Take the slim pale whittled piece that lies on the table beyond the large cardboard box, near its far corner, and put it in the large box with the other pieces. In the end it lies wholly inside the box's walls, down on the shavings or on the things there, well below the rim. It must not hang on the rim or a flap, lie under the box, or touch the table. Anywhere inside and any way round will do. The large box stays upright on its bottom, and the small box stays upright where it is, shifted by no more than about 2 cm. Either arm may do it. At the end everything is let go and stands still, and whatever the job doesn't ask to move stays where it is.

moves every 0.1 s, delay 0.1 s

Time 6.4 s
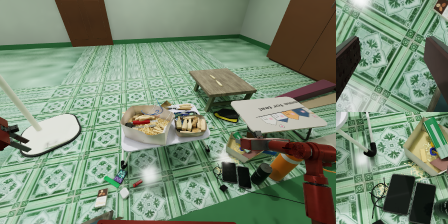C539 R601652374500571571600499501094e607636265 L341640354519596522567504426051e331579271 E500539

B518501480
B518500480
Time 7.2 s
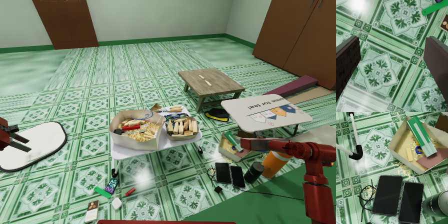C539 R601652374500571571600499501094e607636265 L341640354519596522567504426051e331579271 E500539

B518501480
B518501480
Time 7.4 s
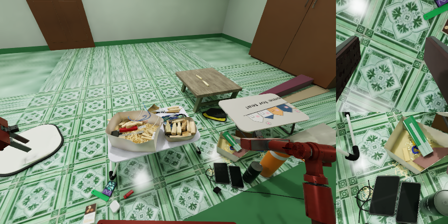C539 R601652374500571571600499501094e607636265 L341640354519596522567504426051e331579271 E500539

B518501480
B517501480
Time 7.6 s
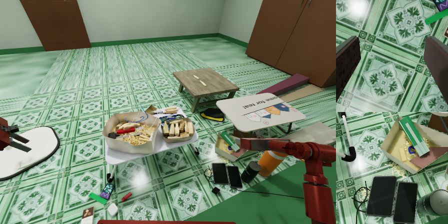C539 R601652374500571571600499501094e607636265 L341640354519596522567504426051e331579271 E500539

B517501480
B517501481
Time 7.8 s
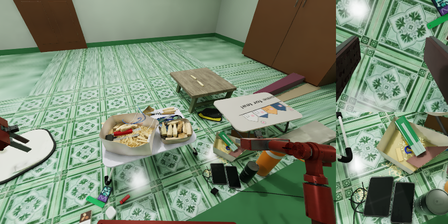C539 R601652374500571571600499501094e607636265 L341640354519596522567504426051e331579271 E500539

B517501480
B518501480
